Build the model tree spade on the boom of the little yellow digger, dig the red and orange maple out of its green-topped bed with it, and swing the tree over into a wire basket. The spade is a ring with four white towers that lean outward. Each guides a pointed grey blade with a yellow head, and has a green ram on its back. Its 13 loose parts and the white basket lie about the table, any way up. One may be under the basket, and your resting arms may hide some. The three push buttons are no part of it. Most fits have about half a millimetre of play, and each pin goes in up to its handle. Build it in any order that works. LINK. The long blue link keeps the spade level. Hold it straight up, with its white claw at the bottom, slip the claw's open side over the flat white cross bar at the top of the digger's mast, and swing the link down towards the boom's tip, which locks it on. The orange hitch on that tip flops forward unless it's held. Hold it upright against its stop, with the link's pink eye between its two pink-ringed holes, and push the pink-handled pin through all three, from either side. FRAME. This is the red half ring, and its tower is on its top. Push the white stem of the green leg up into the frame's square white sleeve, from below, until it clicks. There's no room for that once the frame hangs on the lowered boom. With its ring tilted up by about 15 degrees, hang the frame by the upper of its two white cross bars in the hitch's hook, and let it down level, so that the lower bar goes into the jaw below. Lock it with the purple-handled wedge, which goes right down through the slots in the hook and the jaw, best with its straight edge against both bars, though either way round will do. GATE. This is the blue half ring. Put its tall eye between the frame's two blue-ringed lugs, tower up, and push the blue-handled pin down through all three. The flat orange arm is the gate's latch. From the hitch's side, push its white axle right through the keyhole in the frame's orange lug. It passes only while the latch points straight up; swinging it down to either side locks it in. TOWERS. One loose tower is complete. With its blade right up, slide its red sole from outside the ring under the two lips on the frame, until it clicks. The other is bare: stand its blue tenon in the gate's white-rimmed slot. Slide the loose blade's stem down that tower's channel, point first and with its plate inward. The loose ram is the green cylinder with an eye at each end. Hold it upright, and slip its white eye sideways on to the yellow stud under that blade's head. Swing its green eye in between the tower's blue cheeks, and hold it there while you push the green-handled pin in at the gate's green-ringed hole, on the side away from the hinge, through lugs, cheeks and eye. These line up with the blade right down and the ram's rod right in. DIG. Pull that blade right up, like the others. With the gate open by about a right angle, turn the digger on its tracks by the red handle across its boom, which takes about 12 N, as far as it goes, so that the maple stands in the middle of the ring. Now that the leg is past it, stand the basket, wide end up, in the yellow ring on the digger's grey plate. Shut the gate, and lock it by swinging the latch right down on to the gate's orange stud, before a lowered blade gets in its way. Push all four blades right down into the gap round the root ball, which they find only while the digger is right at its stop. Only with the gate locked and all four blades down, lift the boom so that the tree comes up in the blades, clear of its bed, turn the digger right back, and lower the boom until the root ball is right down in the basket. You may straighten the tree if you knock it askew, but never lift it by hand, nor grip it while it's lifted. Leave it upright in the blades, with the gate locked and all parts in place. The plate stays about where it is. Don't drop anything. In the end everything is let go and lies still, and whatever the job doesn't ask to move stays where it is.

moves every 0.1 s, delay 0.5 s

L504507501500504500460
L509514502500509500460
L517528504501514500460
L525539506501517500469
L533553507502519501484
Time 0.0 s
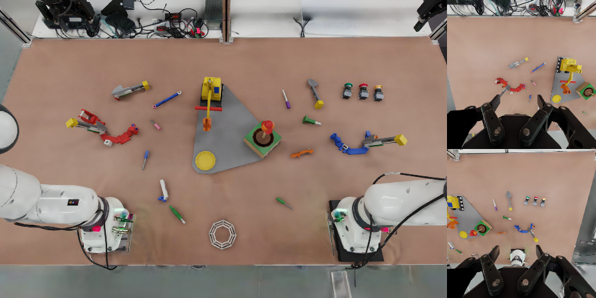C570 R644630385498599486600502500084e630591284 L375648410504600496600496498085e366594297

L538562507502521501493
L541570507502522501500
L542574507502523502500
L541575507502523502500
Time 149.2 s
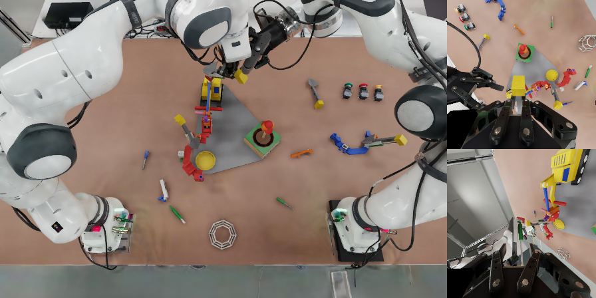C570 R504663388419538455551583477056e612607316 L501661374509599508446511417015e399602300

L501497498
L499497498
L498498499
L498499498
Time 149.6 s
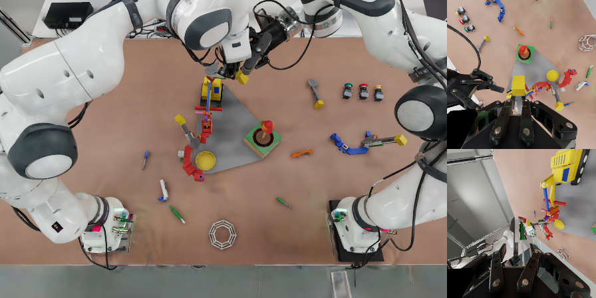C570 R505663388419538455551583477056e612607316 L503660374510599508445512417015e399602300

L498500498
L498501499
hold
hold
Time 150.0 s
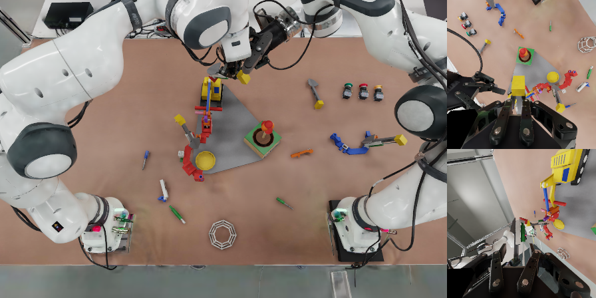C570 R505663388419538455551583477056e612607316 L503660374512599507444512418015e398602300

hold
hold
hold
hold
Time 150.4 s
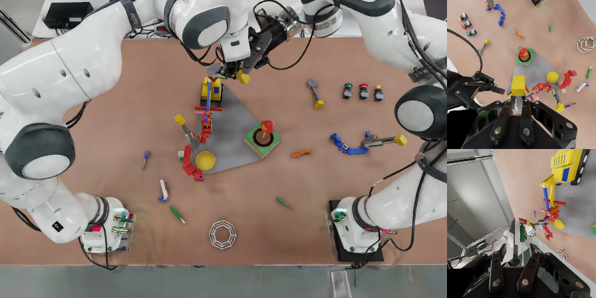C570 R505663388419538455551583477056e612607316 L503660373512599507444512418015e398602300

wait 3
R495504497
R489507494
R481510490
R475512488
R476511491
R477510493
R479509496
R481509497
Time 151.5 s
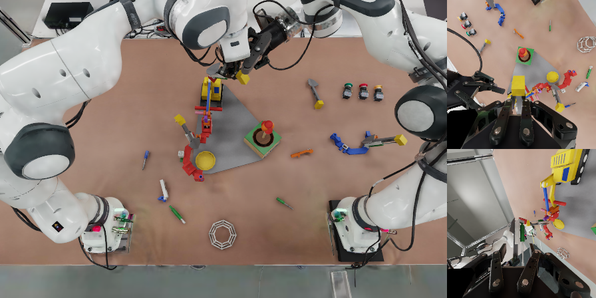C570 R504664387419538455552582477056e612607316 L503660373512599507444512418015e398602300

R482508498
R484506500501502502500
R484506501501502502500
R484506501501502502500
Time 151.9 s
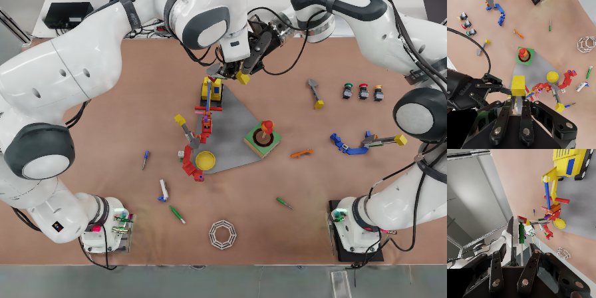C570 R499666383420539454553582478056e611607315 L503660373512599507444512418015e398602300

R483506500501502502500
R483506500501502502500
R484505501500502502500
R487504502500502503500
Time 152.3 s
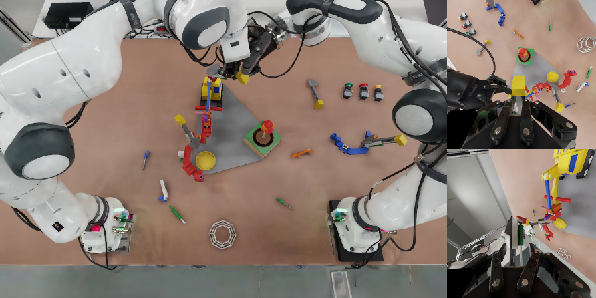C570 R497668382420539454553582478056e610607315 L503660373512599507444512418015e398602300

R488503503500502503500
R489503504500502503500
R489503505500502503500
R489502505500502503500
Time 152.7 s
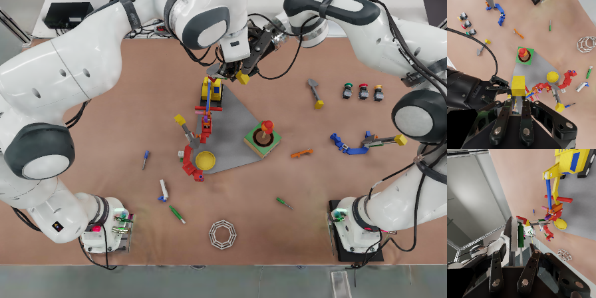C570 R495669381421540454554582478056e609607315 L503660373512599507444512418015e398602300

R490502504500502503500
R492502503
R495502502
R498500502
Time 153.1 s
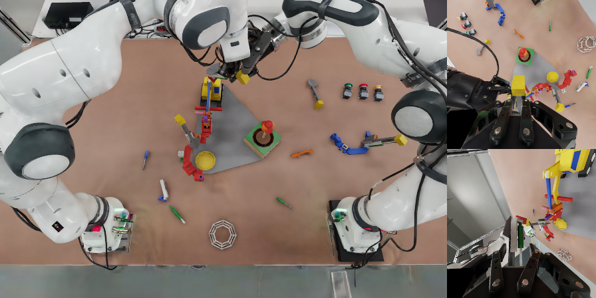C570 R495669381421540454554581478056e609607315 L503660373512599507444512418015e398602300

R500499501
R500497501
R500497501
R500498501
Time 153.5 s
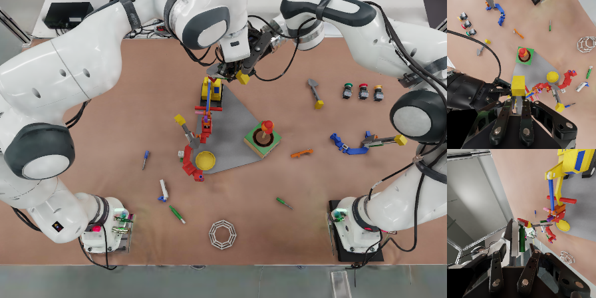C570 R492670381419538456551583477056e608608315 L503660373512599507444512418015e398602300

R500498501
hold
hold
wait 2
R501500500500500499460
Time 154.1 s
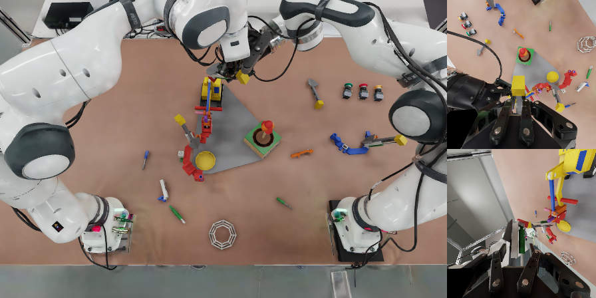C570 R492670382419538456551583477056e608608315 L503660373512599507444512418015e398602300

R501500500500500499460
R501500500500500499460
R501500500500500499460
R501500499500500499463
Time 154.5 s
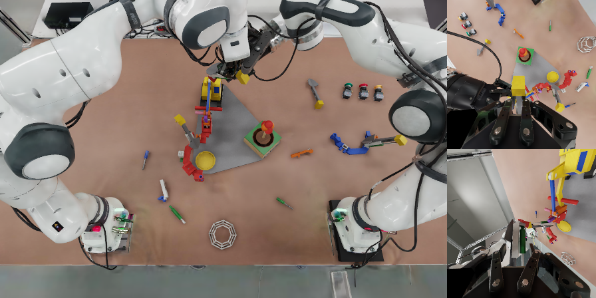C570 R492669382419538456551583477056e608608315 L503660373512599507444512418015e398602300

R501501499500500499463
R501501499500500499463
hold
hold
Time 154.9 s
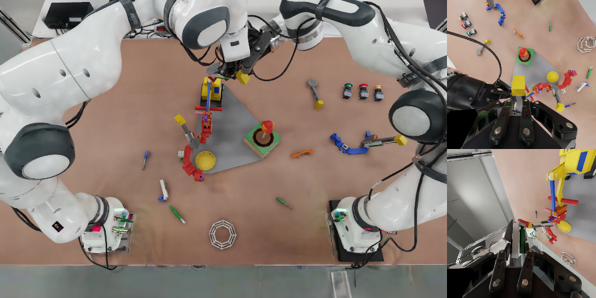C570 R492669382419538456551583477037e608608315 L503660373512599507444512418015e398602300

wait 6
L501500499500500500514
L501500499500500500513
L500500499500500500513
L500501500
hold
R499498500
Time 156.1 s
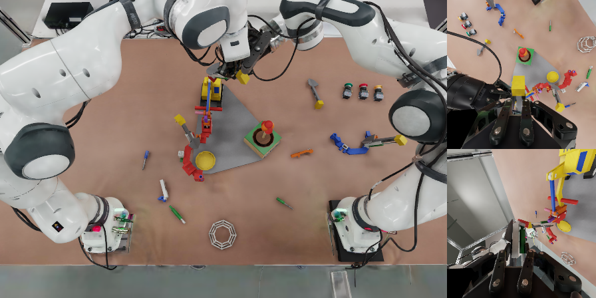C570 R492669382419538456551583477037e608608315 L503660373512599507444512418015e398602300

R500498500
R500498500
R500498500
hold
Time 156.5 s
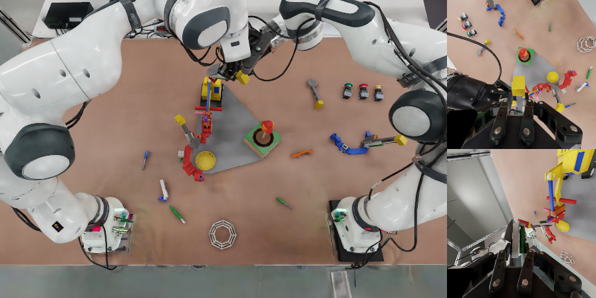C570 R492669382419539456552582478037e608608315 L503659373512599507444513418029e398602300

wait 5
L499493499
L498484498
L497474498
L496465497
L494460498499499501500
L493459500498498501500
L487465507493493503500
L484473514489489504500
L475491517485483506500
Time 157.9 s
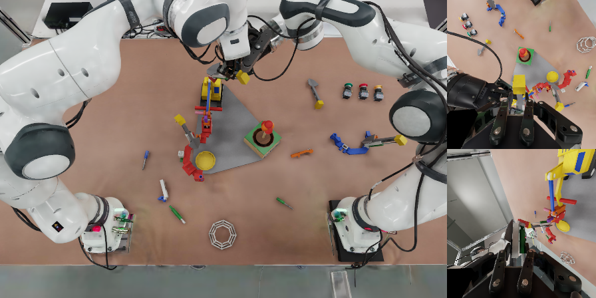C570 R492669382419539456552582478037e608608315 L502656373512599507444513418029e398602300

L470508518483480506500
L460526512480477507500
L450536504479476508500
L441542495479475509500
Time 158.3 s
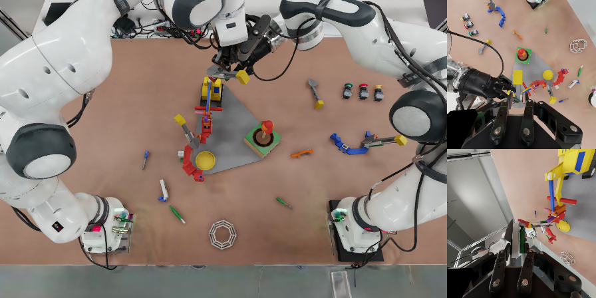C570 R492669382419539456552583477037e608608315 L497644373508600503446507416029e399604302

L435545487479475509500
L433549478479475510500
L430550470479476510500
R500501495503496499490 L430550465480476510500
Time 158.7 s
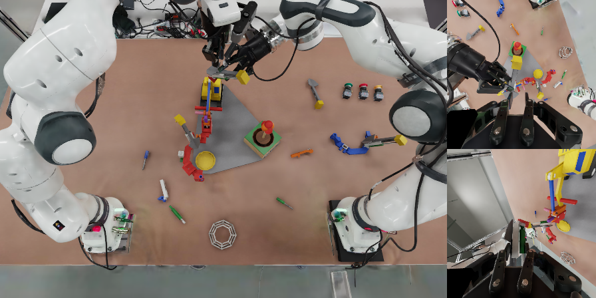C570 R492669382419539456552583477037e608608315 L485650377502599485463487408029e401608309

R500501490505493498490 L432551462481476510500
R500502480510486496490 L436553461482477510500
R501504471514480493490 L439555461483477510500
R500503462520472490490 L444556459483477510500
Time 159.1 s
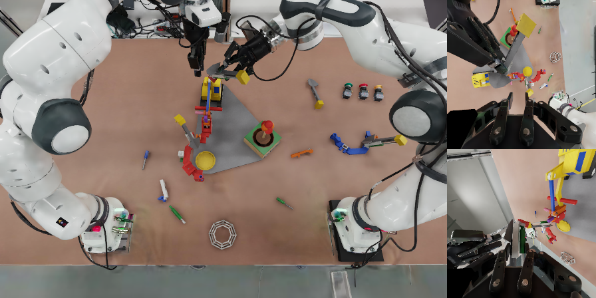C570 R492669382419539456552583477037e608608315 L468665376498593464486464408029e395607312

R500503458523467489490 L447557458483477509500
R499503455526464488490 L451557456483477509500
R499504454528462487490 L453558454483477510500
R500505454529461487490 L461555453483477510500
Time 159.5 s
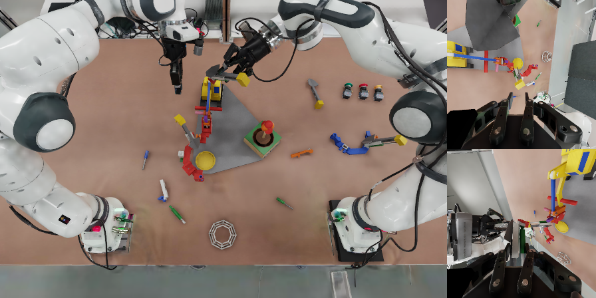C570 R492670377423543452554583488037e607607314 L448682368498583445509445417029e388603310

R500505455529461487490 L468553452484478510500
R499506458528460488490 L482546456486481509500
R498508460527459488490 L491541461488484508500
R495510464525458489490 L499531469491488507500
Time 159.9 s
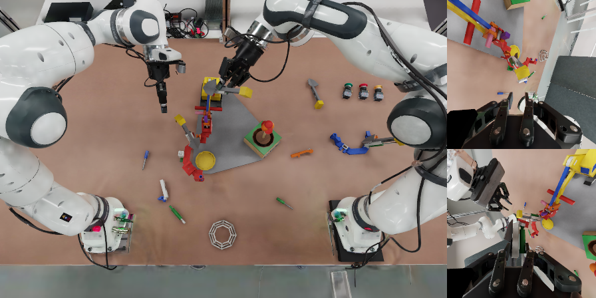C570 R491671363447564444561574528037e603607311 L432701358504571430530432433029e384602311

R491512466524458489490 L503523477493491506500
R486514470523457490490 L503512486496494505500
R480517472522457490490 L503505493499496504500
R476519475520457490490 L503501497500497503500
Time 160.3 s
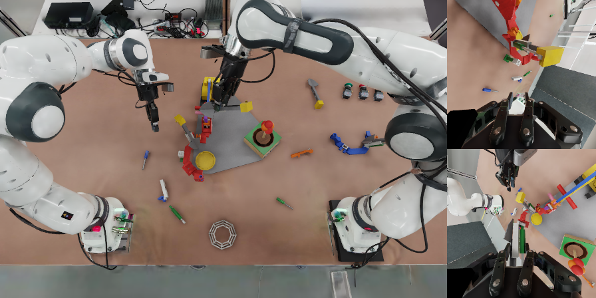C570 R489673346478584451548553570037e597606305 L423716345513560421547426452029e382603313

R474520476519457490490 L503500499501497502500
R472520477519457490490 L502499498500497502500
R471520478519457490490 L502499498500498502500
R470519480520457490490 L501499498
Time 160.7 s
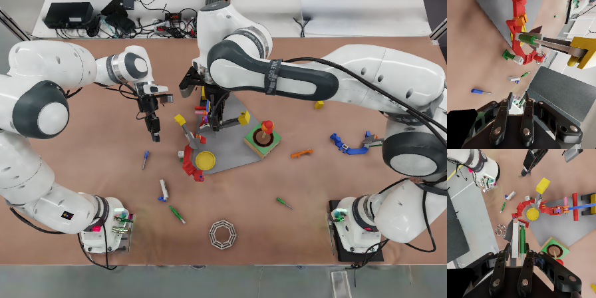C570 R487676332505595471514529595037e589607299 L423721340516555418552425459029e382604315

R470519481520457489490 L501499498
R468520485520458489490 L501499498
R467522487519458488490 L501499498
R464524492519458488490 L501499498
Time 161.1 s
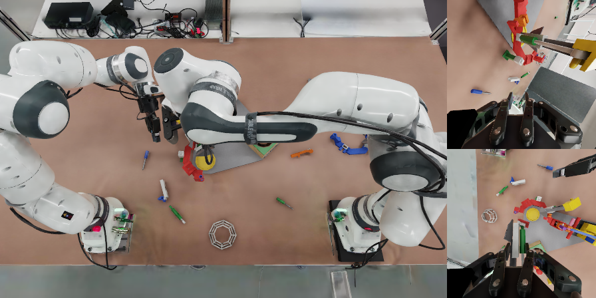C570 R479681320521598497470510595037e580610292 L424722340516555418553425460029e382604315

R462526495519458488490 L501498499
R459527497519458489490
R459529497519457489490
R460529497520457488490
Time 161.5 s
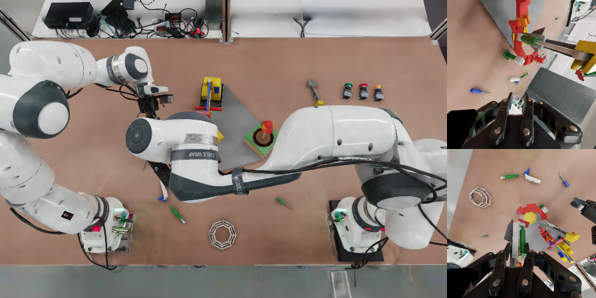C570 R472687311525593527431498572037e573614285 L424722340517555418554426461029e382604315

R462529497520457488490
R464531500521457488490
R466532503522457488490
R469535509523457488490
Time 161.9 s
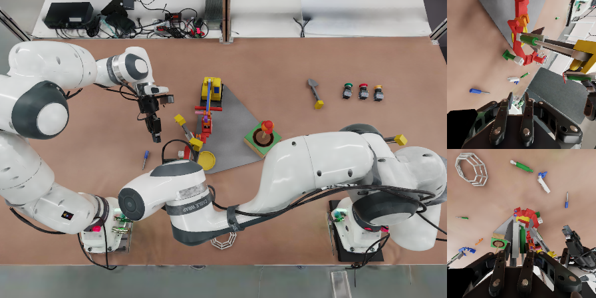C570 R461695306518583552406498534037e567619279 L424721339516556419554426460029e382604314

R472537513523458488490
R475536514522461489490
R478534514521464490490
R482529512518470492490
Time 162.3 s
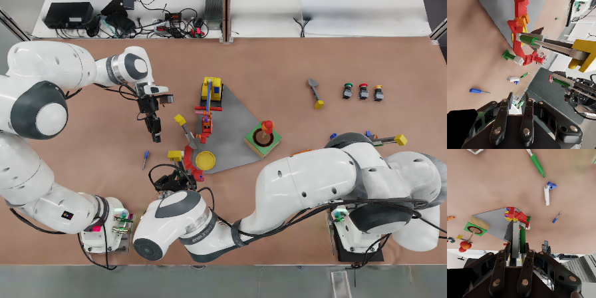C570 R451704303499571571401508490037e565621276 L424721339517556419554426460029e382604314

R484525510515475493490
R490520510511483496490
R495516510508488498490
R498513509505493500490
